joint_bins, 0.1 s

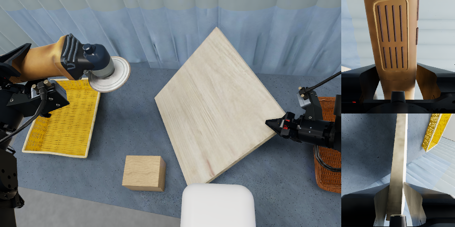R joints -5 93 70 -31 -46 15, 403 -161 265, 45 68 -58, -8 68 73, 19. L joints 23 75 85 -9 32 88, 414 311 565, 99 -16 -2, 2 0 100, 49. Camera 139 -18 881, 43 18 -88, 6 -98 -17

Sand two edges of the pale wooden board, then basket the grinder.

124 131 128 124 123 131 0 128 128 128 128 128 128 19
